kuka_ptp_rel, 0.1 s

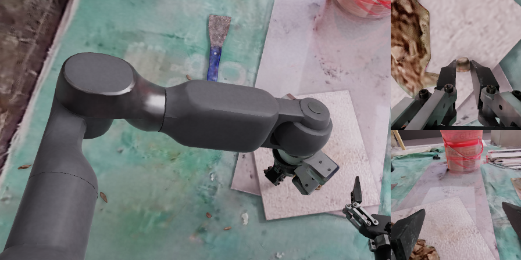R joints -101 76 34 128 13 -12 -1, 417 -216 193, 95 14 -26, 15 -99 0, 88. L joints -12 -77 71 -83 -3 37 64, 411 -41 35, -3 -5 -100, -86 51 0, 17. Camera 93 59 1028, 36 11 -93, 30 -96 0

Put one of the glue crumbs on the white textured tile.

L: PTP_REL {A1 0.08, A2 -0.01, A3 0.00, A4 0.05, A5 0.01, A6 0.06, A7 -0.06}
L: GRIP(0.0)
